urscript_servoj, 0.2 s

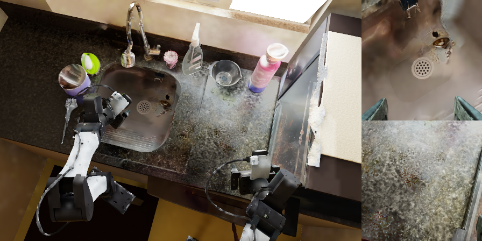R joints -1 73 71 -52 -27 -32, 323 -158 246, 54 45 -71, 64 -77 0, 97. L joints 36 67 34 -15 22 40, 286 359 103, 71 5 -70, -13 -97 -20, 53. Camera 79 -62 1118, 27 19 -94, 56 -83 0
servoj([-0.0124, 1.2675, 1.2440, -0.9020, -0.4734, -0.5512]) # right
rq_move(2) # right
servoj([0.6306, 1.1738, 0.5887, -0.2682, 0.3905, 0.6936]) # left
rq_move(119) # left

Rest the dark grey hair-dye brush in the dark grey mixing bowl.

rq_move(0) # right
servoj([0.8019, 1.1331, 0.5600, -0.3644, 0.4653, 0.7575]) # left
rq_move(120) # left
